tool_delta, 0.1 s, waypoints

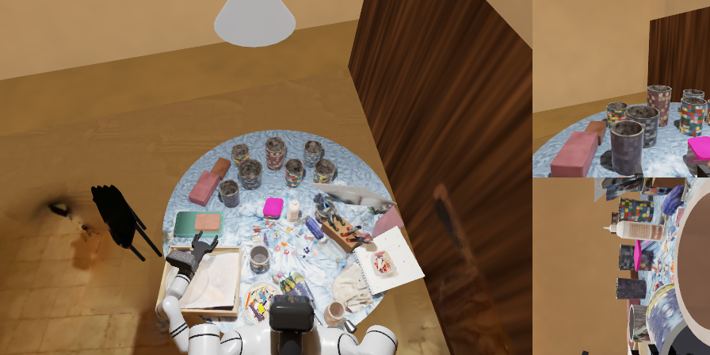R 121 1317 301, -54 6 84, 10 99 -1, 10. L -257 1197 525, 29 28 92, 95 -1 -30, 62. Camera 1432, -1 83 56, 100 1 0

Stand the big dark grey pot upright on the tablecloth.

R506469496500500500490
